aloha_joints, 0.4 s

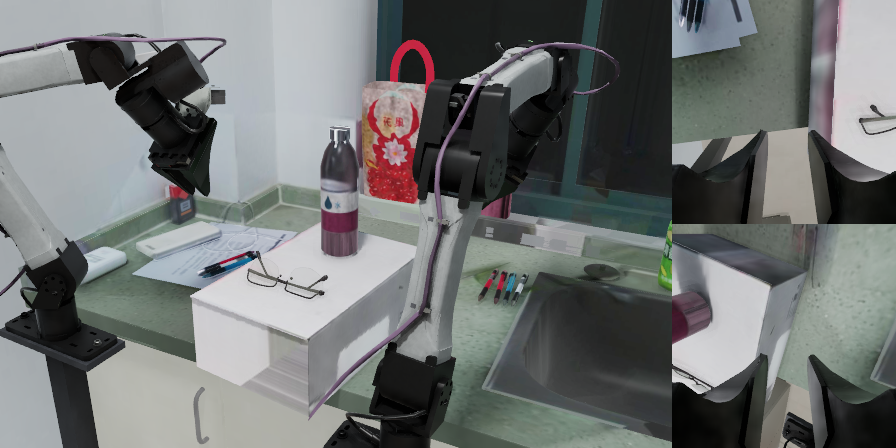R joints -6 108 115 -79 -31 -5, 381 -262 249, 31 48 -82, 16 -88 -46, 29. L joints -58 65 75 -70 -29 -50, 174 140 259, 64 -12 -76, -5 -99 11, 29. Camera -618 -555 621, 81 45 -39, 48 -87 0
[-1.012, 1.129, 1.315, -1.229, -0.502, -0.864, 0.34, -0.097, 1.892, 2.012, -1.376, -0.538, -0.089, 0.34]

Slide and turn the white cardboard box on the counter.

[-1.477, 1.085, 1.061, -0.915, -0.806, -1.394, 0.04, -0.039, 2.123, 2.104, -1.304, -0.823, -0.031, 0.04]
